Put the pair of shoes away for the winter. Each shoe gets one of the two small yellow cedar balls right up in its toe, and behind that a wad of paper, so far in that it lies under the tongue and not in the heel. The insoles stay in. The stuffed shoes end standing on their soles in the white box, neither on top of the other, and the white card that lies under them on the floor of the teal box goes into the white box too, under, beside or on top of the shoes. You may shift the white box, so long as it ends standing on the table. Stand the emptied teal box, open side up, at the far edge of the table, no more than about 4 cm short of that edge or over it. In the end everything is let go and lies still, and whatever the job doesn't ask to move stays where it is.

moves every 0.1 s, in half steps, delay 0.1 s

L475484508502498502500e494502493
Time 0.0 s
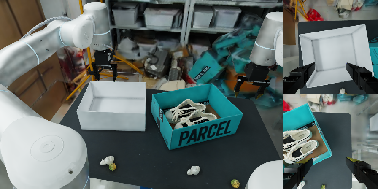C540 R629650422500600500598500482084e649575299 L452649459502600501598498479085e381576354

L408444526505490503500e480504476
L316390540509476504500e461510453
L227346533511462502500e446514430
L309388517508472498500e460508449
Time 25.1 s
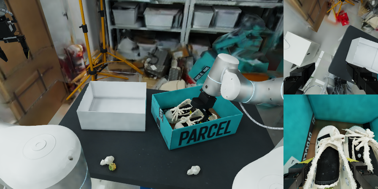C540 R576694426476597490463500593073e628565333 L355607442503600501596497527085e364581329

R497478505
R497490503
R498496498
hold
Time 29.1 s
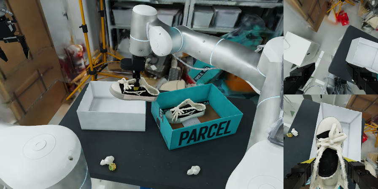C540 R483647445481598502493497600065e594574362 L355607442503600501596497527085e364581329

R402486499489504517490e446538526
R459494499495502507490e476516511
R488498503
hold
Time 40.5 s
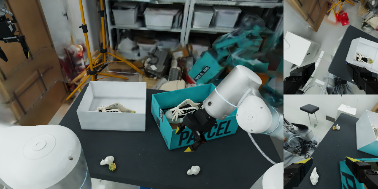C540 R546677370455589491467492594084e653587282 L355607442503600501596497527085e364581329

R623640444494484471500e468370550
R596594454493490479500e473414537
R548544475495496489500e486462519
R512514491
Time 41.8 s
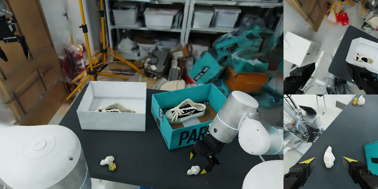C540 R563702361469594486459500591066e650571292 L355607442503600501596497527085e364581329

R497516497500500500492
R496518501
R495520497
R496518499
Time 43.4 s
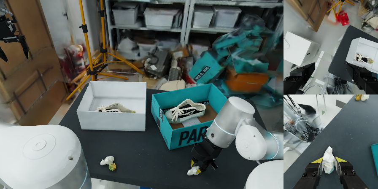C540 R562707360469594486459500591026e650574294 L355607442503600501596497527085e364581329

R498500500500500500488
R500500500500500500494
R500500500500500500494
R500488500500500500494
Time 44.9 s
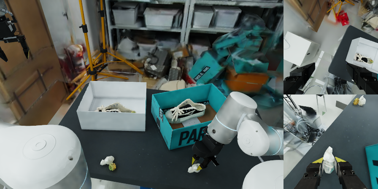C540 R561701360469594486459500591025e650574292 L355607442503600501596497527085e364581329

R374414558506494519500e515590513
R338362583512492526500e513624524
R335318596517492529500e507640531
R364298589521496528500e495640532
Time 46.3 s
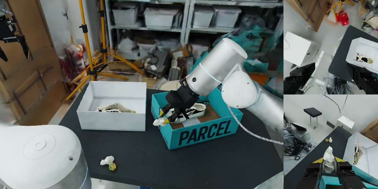C540 R521647382445583496459477588024e649612301 L355607442503600501596497527085e364581329

R481508564493510495500e484454567
R469518591488512492500e469432601
R455530614487516488500e450416626
R443544631486520485500e427408641
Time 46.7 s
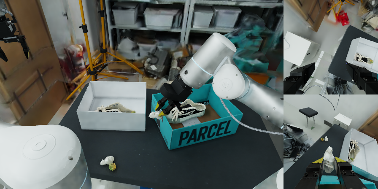C540 R516648395447584496466483592024e645604314 L355607442503600501596497527085e364581329

R428560639486522483500e402410651
R418576639486524481500e377422650
R412594632487526480500e359438642
R410608622491526479500e349456625
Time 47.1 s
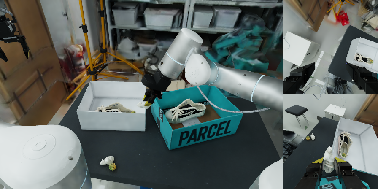C540 R500660425456590497484496599024e623587344 L355607442503600501596497527085e364581329

R416618604493524479500e347476607
R425616586496520482500e355494587
R439604567497518484500e375504564
R457586546499514488500e403510544
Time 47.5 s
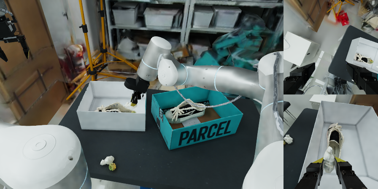C540 R486678440465594500498500600024e600583360 L355607442503600501596497527085e364581329

R473554528500508492500e440510525
R492526512e475506509
R503508505
R507504503
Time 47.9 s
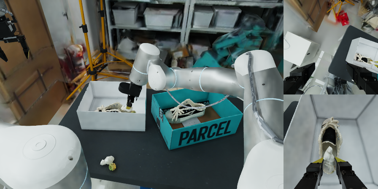C540 R481686445469595501503500600024e588584365 L355607442503600501596497527085e364581329

R506504501
R504504501
R504502501
hold
hold
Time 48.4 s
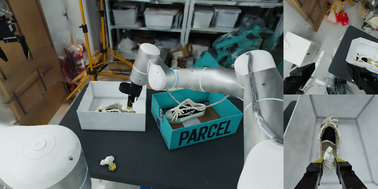C540 R481687445469595501503500600024e588584365 L355607442503600501596497527085e364581329

hold
R498512500
R496524499
R491532498
R490536494
R491534496500502500500
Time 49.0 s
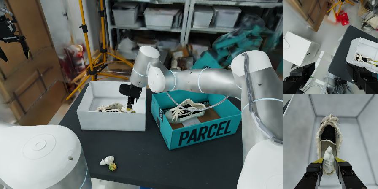C540 R480691446469595501504500600024e587585366 L355607442503600501596497527085e364581329

R493534497
R495532497
R487526497
R479522498500500502500
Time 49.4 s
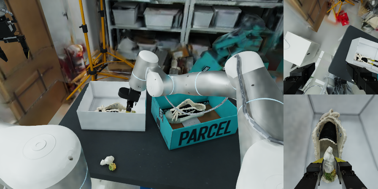C540 R479697445469595502505500600024e583586367 L355607442503600501596497527085e364581329

R469516499
R471514498499500504500
R467508499
R484508500500500502518
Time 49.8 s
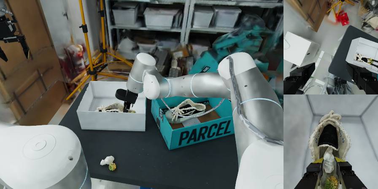C540 R473699446466594502505500600024e579587368 L355607442503600501596497527085e364581329

R492504500500500500518
R500502498500500500512
hold
hold
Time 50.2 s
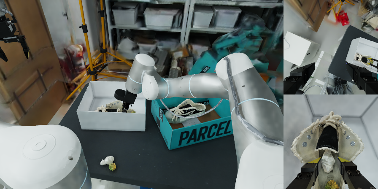C540 R473699446466594502505500600040e578588369 L355607442503600501596497527085e364581329

hold
R510498498
R522496497500500498500
R533492499
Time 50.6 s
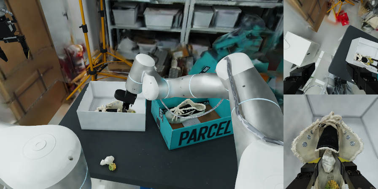C540 R474699445467594502505500600040e579587368 L355607442503600501596497527085e364581329

R533488501500500498500
R531488499
R529488500500500498500
R529488500
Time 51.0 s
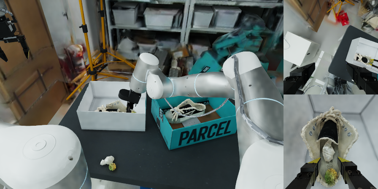C540 R480698445468595501505500600040e583586367 L355607442503600501596497527085e364581329

R523486501500502498500
R513488501500500500494
R500490502500500502494
R496494501500500502488
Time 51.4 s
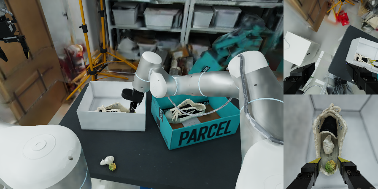C540 R484697445470595501505500600037e586585366 L355607442503600501596497527085e364581329

R498496502500500500488
R498496502500500500488
R499494504500502500488
R499496504500502500488
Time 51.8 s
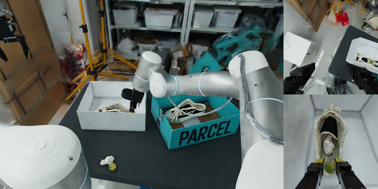C540 R484697444469595501505501600020e586585366 L355607442503600501596497527085e364581329

R500498502502500500490
R500500502500500500493
R500500500500500500495
hold
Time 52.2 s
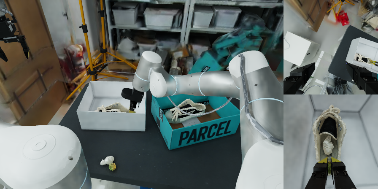C540 R484696445469595501505500600001e586585366 L355607442503600501596497527085e364581329

hold
hold
hold
R498512498
R498524498
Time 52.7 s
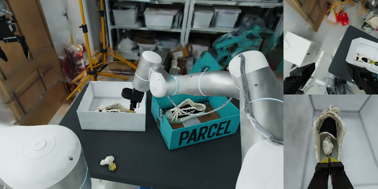C540 R484696445469595502505500600000e586585366 L355607442503600501596497527085e364581329

R501536496
R493532495498500500500
R483522498498500502500
R475514499501500504500
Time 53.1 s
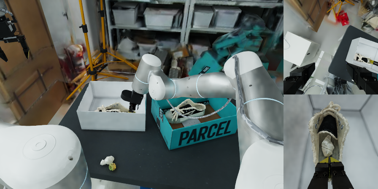C540 R481700445467595502506500600000e583586367 L355607442503600501596497527085e364581329

R473510500
R473508498498498502500
R469506501
R472506502500500502500
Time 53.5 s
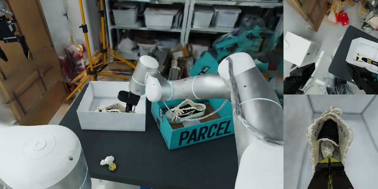C540 R476701445465594502505500600000e579587368 L355607442503600501596497527085e364581329

R469506501501500504500
R469506501
R475508499498500502500
R471504500
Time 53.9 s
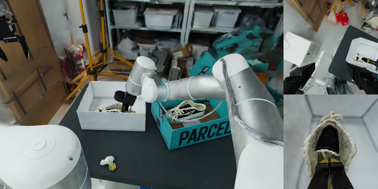C540 R470701445463593502505500600000e576588369 L355607442503600501596497527085e364581329

R474504502500500502500
R470504503
R467504501501500504500
R466502501
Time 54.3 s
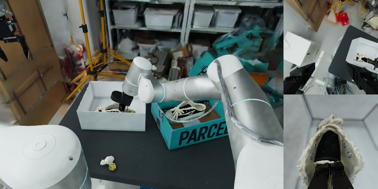C540 R465702446461592502505500600000e572590370 L355607442503600501596497527085e364581329

R467502499
R467500501498500502500
R490494502
R515492501
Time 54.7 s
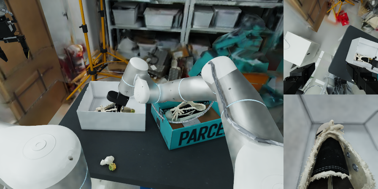C540 R459702446460592502505500600000e569591370 L355607442503600501596497527085e364581329

R523482501
R518474500
R512470499
R510468500
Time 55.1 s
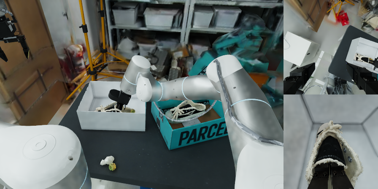C540 R462699446460592502505500600000e572590370 L355607442503600501596497527085e364581329

R513468501500500498500
R513468501
R509466502
R511472502
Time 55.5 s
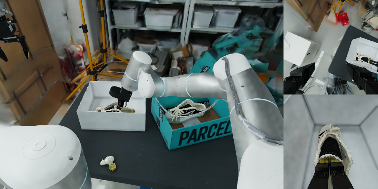C540 R465693446461592502505500600000e577588369 L355607442503600501596497527085e364581329

R508472500
R510470500500500498500
R508466500
R507462503
